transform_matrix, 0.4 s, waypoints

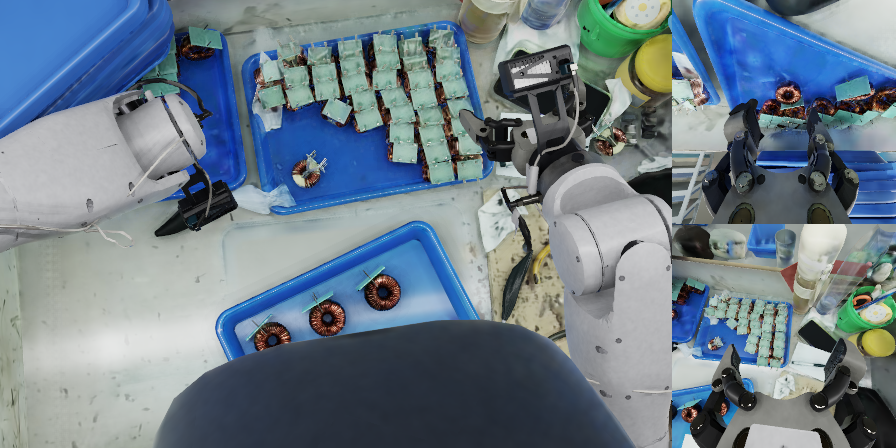R 461 -234 221, 82 13 -56, 17 -99 1, 121. L 502 203 83, 33 13 -94, -38 92 -1, 62. Camera 187 4 1034, 18 -2 -98, -11 -99 0
right matrix: 0.550 0.168 0.818 0.461 0.101 -0.986 0.134 -0.234 0.829 0.009 -0.559 0.221; gripper: 0.121
left matrix: -0.866 -0.380 0.326 0.502 -0.358 0.925 0.128 0.203 -0.350 -0.006 -0.937 0.083; gripper: 0.062

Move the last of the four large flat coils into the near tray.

left matrix: -0.847 -0.419 0.327 0.511 -0.393 0.908 0.148 0.208 -0.359 -0.003 -0.933 0.080; gripper: 0.063
